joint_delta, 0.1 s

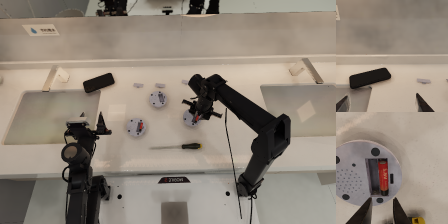R joints 31 102 89 -73 -2 57, 293 -119 78, 0 7 -100, -44 -90 -6, 20. L joints 7 15 15 1 7 -2, 258 311 191, 100 -1 -2, -1 -100 4, 64. Camera -80 21 826, 48 -1 -88, -2 -100 -1

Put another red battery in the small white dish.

R505477441552492496501 L500500500500500500499
